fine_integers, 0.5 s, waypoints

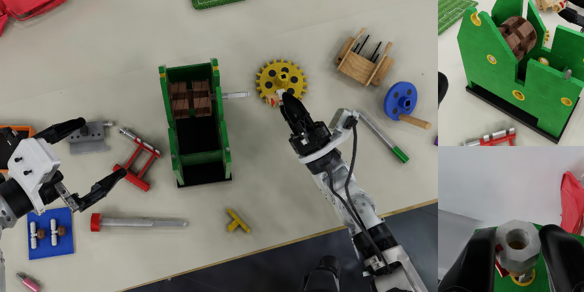R 374 -145 121, 91 29 31, 33 -2 -94, 25. L 341 151 229, 39 -86 -32, -91 -41 0, 81. Camera 149 32 835, 24 -7 -97, -27 -96 0
37402,-14490,12141,-11394,7288,-11837,2513,34094,15120,22875,18021,-11633,12917,8072

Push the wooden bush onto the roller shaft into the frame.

39280,-13647,11423,-11391,8214,-11909,0,34090,15138,22888,18027,-11638,12924,8178
